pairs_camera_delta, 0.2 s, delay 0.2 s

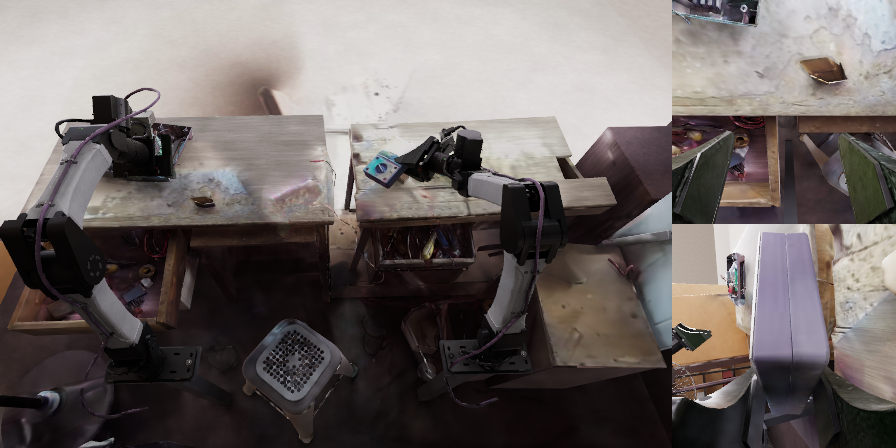R 185 -174 1023, -73 -36 58, 39 49 78, 34. L -466 -129 923, -3 -2 100, 100 -3 3, 86. Camera 908, 1 -53 -85

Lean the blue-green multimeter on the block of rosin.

R: position x=+1 y=+7 z=+16 rotation rx=+0.9 ry=-3.6 rz=-3.4 grip=-34 | L: position x=+0 y=+0 z=+0 grip=+1
